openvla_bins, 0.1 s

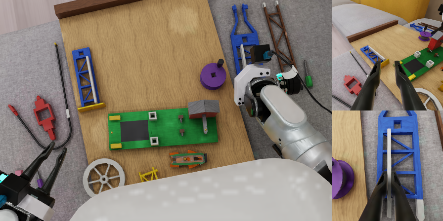R 179 -83 790, -8 -44 89, 99 -10 4, 5. L -193 72 627, 42 -80 42, 90 43 -8, 18. Camera 781, 0 -20 -98

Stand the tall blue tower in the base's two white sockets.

128 128 128 128 128 128 0 128 128 128 128 128 128 131
